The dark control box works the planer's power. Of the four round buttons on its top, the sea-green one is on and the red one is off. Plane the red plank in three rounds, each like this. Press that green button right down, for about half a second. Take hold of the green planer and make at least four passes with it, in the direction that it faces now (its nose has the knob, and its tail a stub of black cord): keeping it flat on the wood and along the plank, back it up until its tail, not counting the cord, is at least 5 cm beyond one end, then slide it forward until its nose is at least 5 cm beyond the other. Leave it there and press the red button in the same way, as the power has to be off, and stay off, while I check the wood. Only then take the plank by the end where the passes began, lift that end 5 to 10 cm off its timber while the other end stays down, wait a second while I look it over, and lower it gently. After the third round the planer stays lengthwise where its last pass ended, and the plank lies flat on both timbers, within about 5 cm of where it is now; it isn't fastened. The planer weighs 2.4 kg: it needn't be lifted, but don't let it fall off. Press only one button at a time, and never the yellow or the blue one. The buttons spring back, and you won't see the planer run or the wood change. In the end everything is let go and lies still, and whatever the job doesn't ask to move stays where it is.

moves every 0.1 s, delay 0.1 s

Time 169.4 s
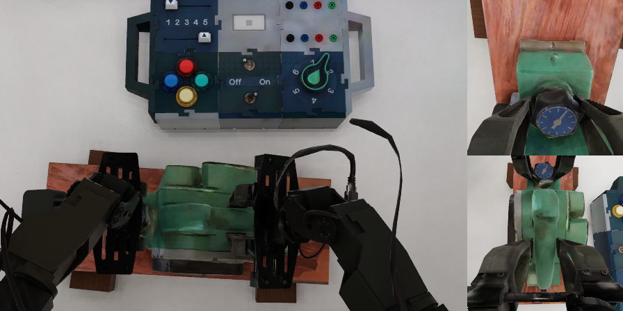C580 R495678258450586506506497600031 L461692259500600500505500600039

R454482507504500504490 L459489507504500499490
R458482506503500505490 L463489508503500499490
R456481505503500505490 L461489507503500500490
R454481505503500504490 L459489508504499500490
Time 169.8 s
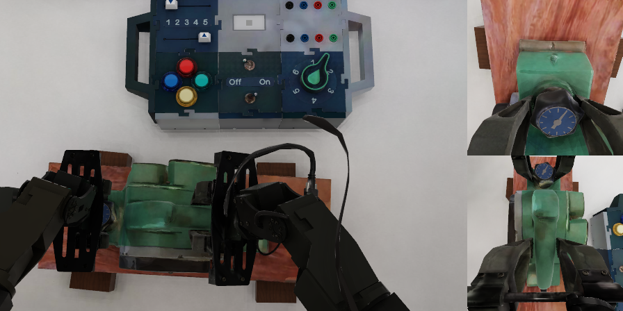C580 R484678259450586506506497600031 L450692260501600500505499600039

R458481504503500504490 L462490506503499500490
R456481504503499505490 L461490506503499500490
R453480504504499505490 L458489507504500500490
R457480502503499505490 L462490506504500500490
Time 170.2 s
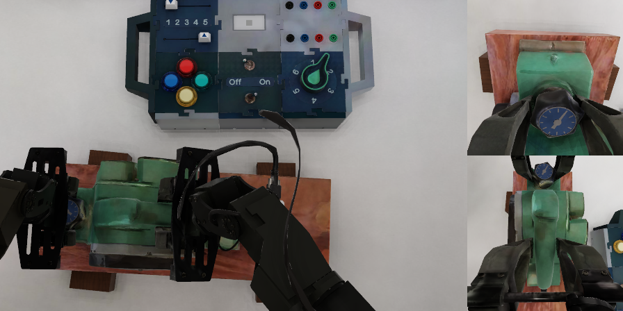C580 R472678260450586505506497600031 L438692261501600501505499600039

R457480501503500505490 L462489505503500501490
R457479501503499505490 L462489506503500501490
R465479501503500505490 L470489506504500500490
R469479501503499505490 L474489506504500500490
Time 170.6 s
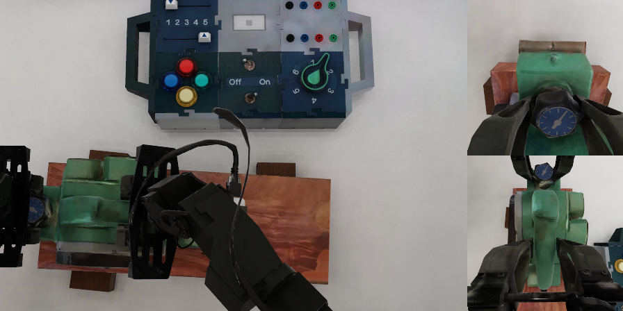C580 R461677260449586505506497600031 L427692262500600501505499600039

R470479501503499504490 L475489506504500500490
R475480500503500504490 L479488506504500501490
R485486499502500503490 L488492504503500501490
R494490499501499502490 L496494502502500500490
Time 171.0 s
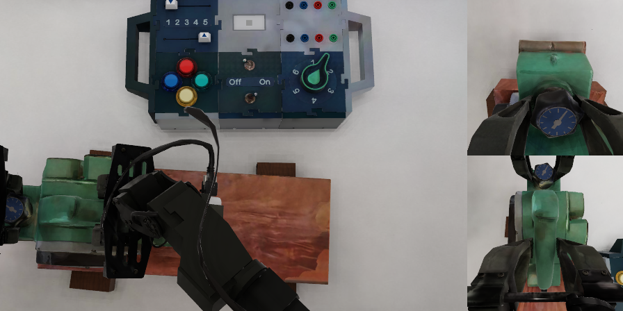C580 R456677260449586505506498600031 L422692262500600501505499600039

R496494499501499501490 L497496501501501500490
R497497500 L498497500
R498498499500500500490 L499498500500501500490
R499500499 L499499499
R499502500 L500500499
R500504499499500499490
R501507499 L501502498499501499490
R502507499499500498490 L501503497
R502506499 L501502498
R502508499 L500502498
R501507499 L500502497
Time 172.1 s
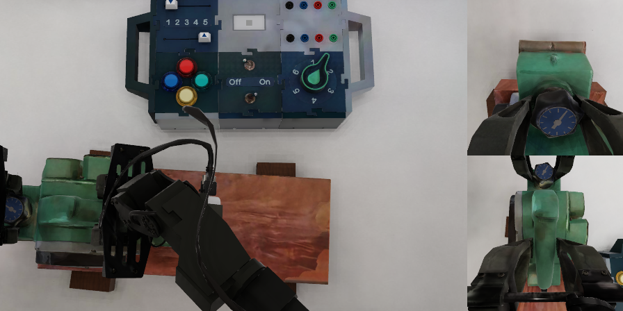C580 R456677260450586505506498600031 L422692262500600501505499600039

R502507499 L500502498
R502507499 L500502498
R502507499 L501502497
R502507499 L501502497
R502508499 L501502497
R502507499 L500502498
R501506499 L500503497
R501507499 L501502498
R502507499 L501502497
R502507499 L500502497
R500491504501500502490 L502494502501501499490
R498475510503501504490 L505484507504502499490
R508477510503502504490 L514486505504502499490
R517479509504502504490 L524487504504502498490
R530480507504502503490 L536486503504502498490
R538479506504502503490 L545487502504503498490
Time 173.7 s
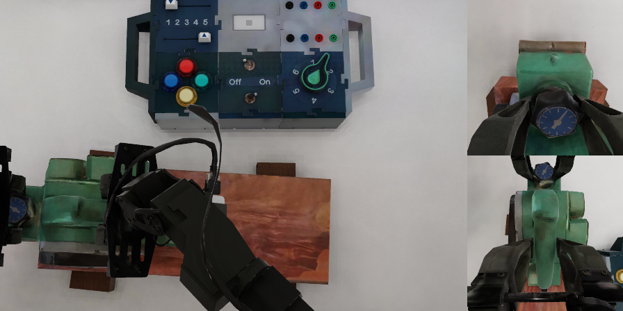C580 R460677260450587504505498600031 L426692261500600501504499600039

R542480504503503503490 L549487501503503498490
R543480504504503504490 L550487500503503498490
R534480505504503504490 L541487501504504498490
R534480505504503504490 L541487502504504498490
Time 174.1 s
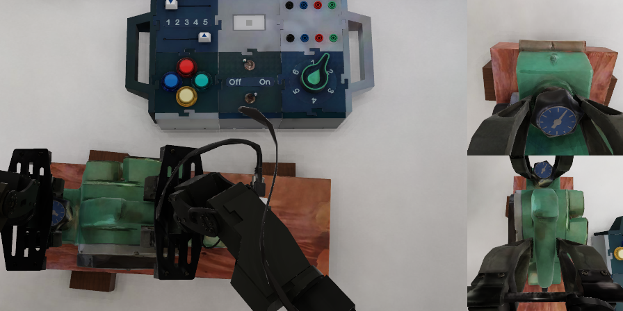C580 R474677259451587504505498600031 L440692260501600501503499600039

R536481505504503505490 L545487502503504498490
R533481506504503504490 L541488503503504498490
R534481506504503504490 L543488503503504498490
R536481505505503504490 L545487502503504498490
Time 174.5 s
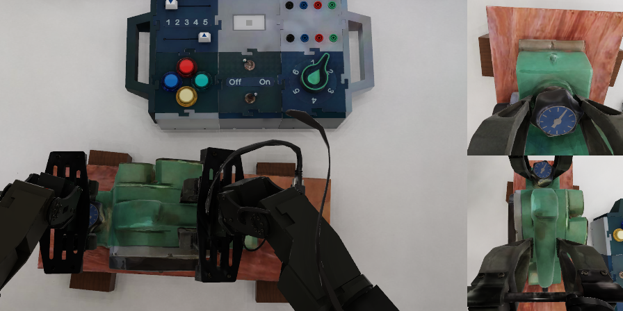C580 R485677259451587505506498600031 L451692259500600501503499600039

R532482505505503504490 L541488501503504497490
R534483504505503503490 L543487501503505497490
R536483504504502503490 L545486501503504497490
R533483504504502503490 L541487501503504498490
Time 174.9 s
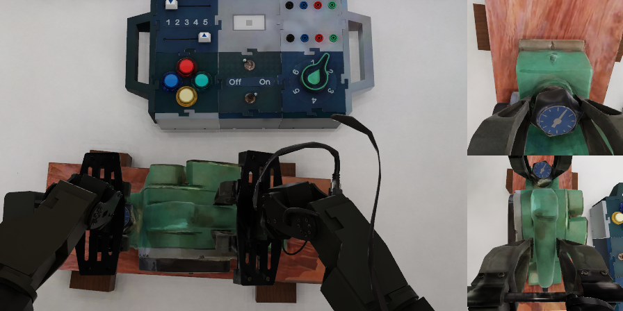C580 R497677258451587505506497600031 L463692259501600501504499600039

R534485504504502503490 L543486500503504497490
R536485503504503503490 L546486499503505497490
R532486503504503503490 L541486500503505497490
R535487503504503502490 L543485499503505497490
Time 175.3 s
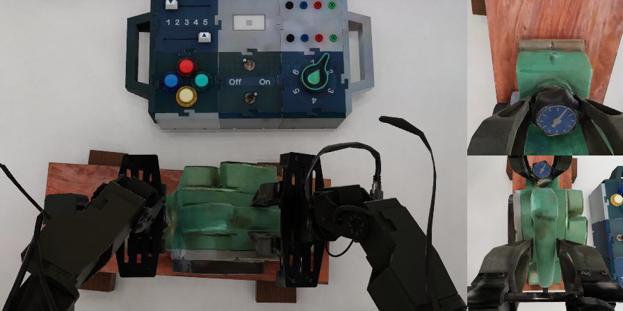C580 R509678257451587505507498600031 L475692258501600501504499600039

R538488503504502502490 L546485499503504497490
R534488503504502502490 L542485499503504498490
R535489503504502502490 L542485498503504497490
R535490502504502501490 L543484498503505497490
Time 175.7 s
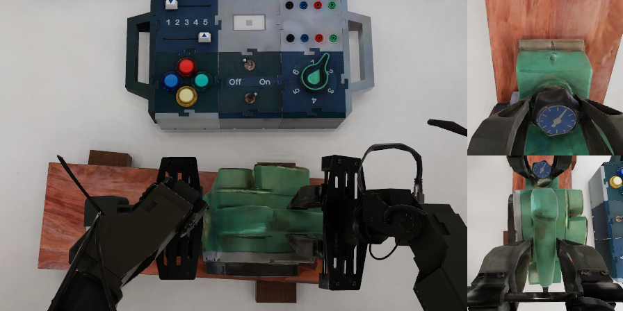C580 R520678257451587506507497600031 L486691257501600501504499600039

R534491501504502501490 L542484498503505497490
R532492501503503501490 L539484497503505497490
R507489501503501502490 L513486502502503498490
R484487502503500503490 L490487507502502499490
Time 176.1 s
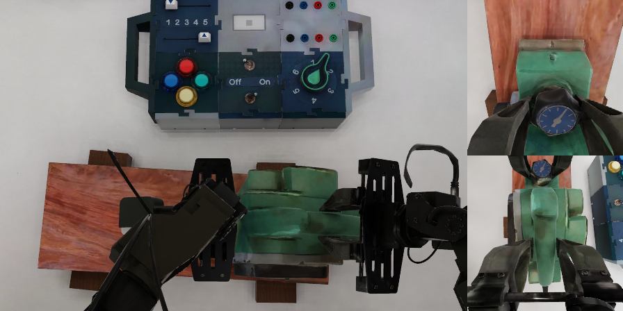C580 R529678256451587506507497600031 L495691257501600501505499600039

R479488503503500503490 L484487507
R467487504504499503490 L473487507
R459486505504499504490 L465486508
R451484507505499504490 L456486509
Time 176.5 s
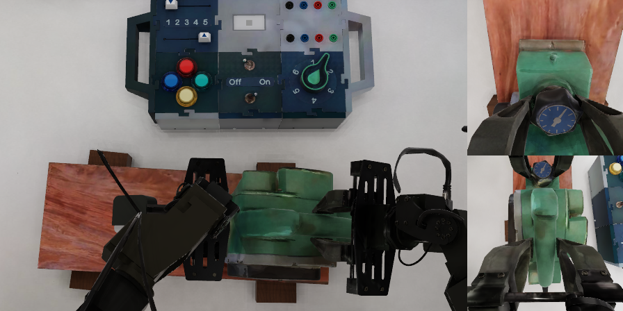C580 R523678256451587506509498600031 L489692257501600500507500600039

R448483509505499504490 L454487509
R457484508504499504490 L462487508503500499490
R456482509505499504490 L463487508503499499490
R454481509505499504490 L460488507503500499490
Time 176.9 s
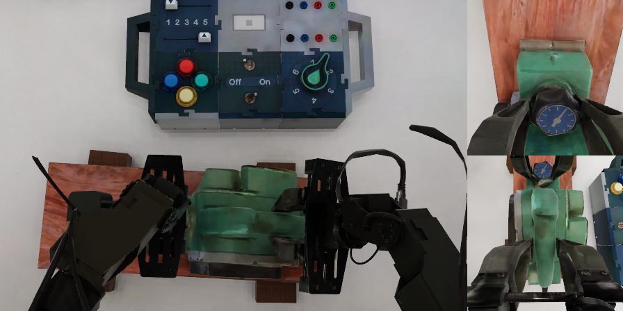C580 R510678256450587506508498600031 L476692258501600500506500600039

R457481508505499505490 L464488508504500499490
R456481508505500505490 L462488508503500500490
R454479508505500505490 L460488507503500499490
R457480507504500505490 L464489507503500499490
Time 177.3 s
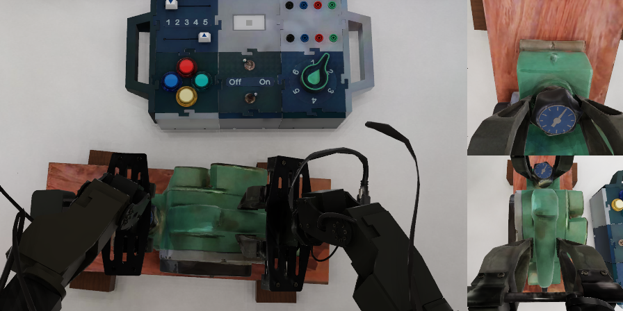C580 R498677257450587506508498600031 L464692259501600500507500600039

R456479507504499505490 L462489507504500499490
R453478507504499505490 L461489507504500499490
R457479506505500505490 L465488507504501500490
R455478506505500505490 L462489507503501500490
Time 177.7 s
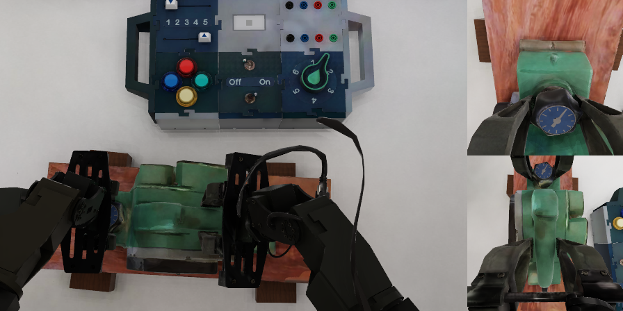C580 R486677258450586506508498600031 L452692260501600500506500600039

R452478505504499505490 L459490507503500500490
R457478505504499505490 L463489507504500500490
R455478504504499505490 L462489506504500500490
R452477504504499505490 L459489507504500500490
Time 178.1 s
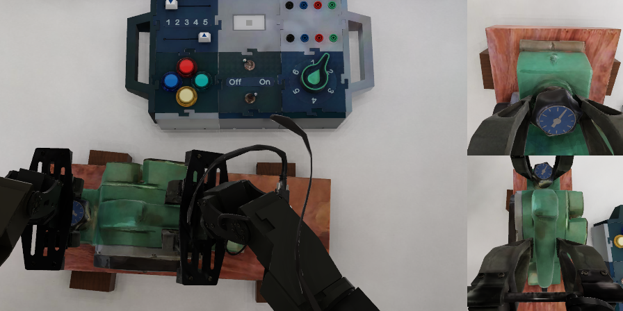C580 R475677259450587506508498600031 L441692261501600501506499600039

R456477503504499505490 L464489506504500500490
R456477502503499506490 L463489505503501501490
R456477501503499505490 L463488506504501501490
R465477501503500506490 L471489505504501500490
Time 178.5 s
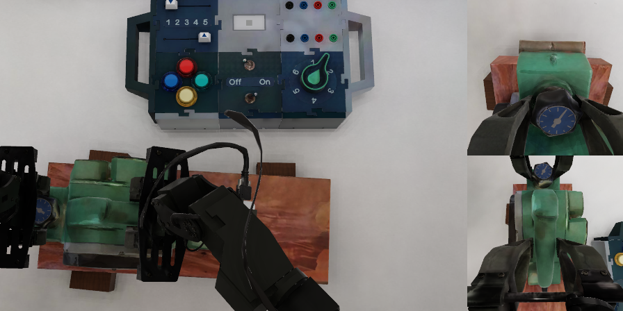C580 R463677260450586506508498600031 L429692261500600501506499600039

R469478500503500505490 L475489505504500500490
R470477501504499505490 L476488506504500500490
R473477500504499505490 L480488505503500501490
R484482500503499504490 L490491503502501500490
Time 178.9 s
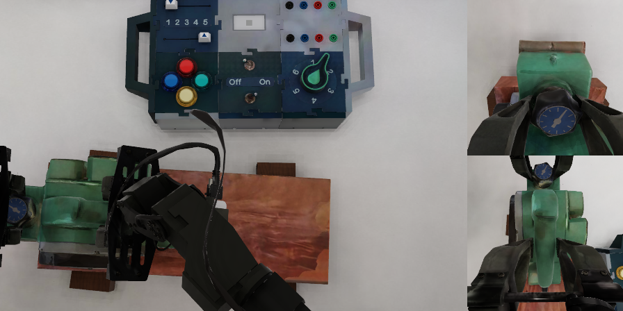C580 R456677260450586506508498600031 L422692261500600501506499600039

R492488500502499503490 L497494502
R495491500501500502490 L499496502501501500490
R497495500501500501490 L499497501
R497496500 L501498500
R498498500500500500490 L500499500500502500490
R499500500 L501499500
R500501500 L501501499
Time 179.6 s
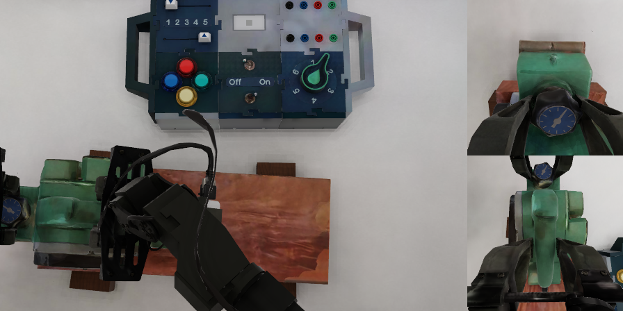C580 R456677260450587505508498600031 L422692261500600501506499600039

R501504500500500499490 L502502498499502499490
R501505499 L502502498
R501505500 L502502498
R501505500 L502502498
R502505500 L501502498
R502505500 L501502498
R501505499 L502502498
R501505500 L502502498
R502505500 L502502498
R502505500 L501502498
R501505499 L501502498
R502505500 L501502498
R502506500 L502502498
R502505500 L502502499
R501505499 L502502498
R502505500 L501502498
R501505499 L501502498
R501506499 L501502498
R502505500 L501502498
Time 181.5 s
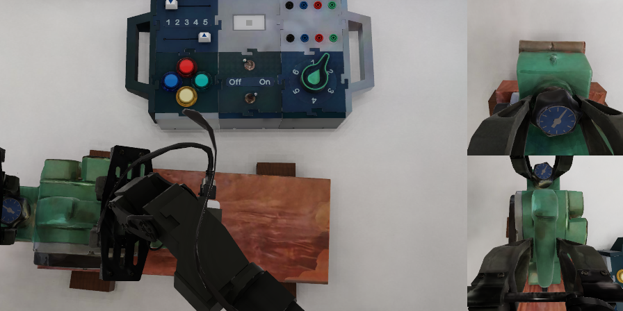C580 R456677260450587505508498600031 L422692261501600501506499600039

R502505500 L501502498
R501505499 L501502498
R502505500 L501502498
R502505500 L501502499
R501505499 L501502499
R502506500 L501502498
R502505500 L501502498
R501505499 L501502498
R502505500 L501502498
R500491505501500501490 L503493503502502500490
R499478509503501504490 L505485507504502499490
R509480509503502503490 L515486505504502499490
R519482509503502503490 L525487504504503499490
R531482508503502503490 L537488503503503498490
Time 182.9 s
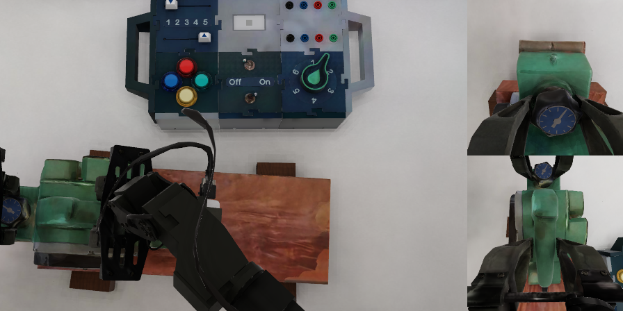C580 R457677260450587505507498600031 L423692261500600501506499600039

R539482506503502503490 L546487502504503498490
R543482506504502503490 L550488501504504498490
R544483505504502503490 L551488501503504498490
R536483505504502503490 L543488501503504498490
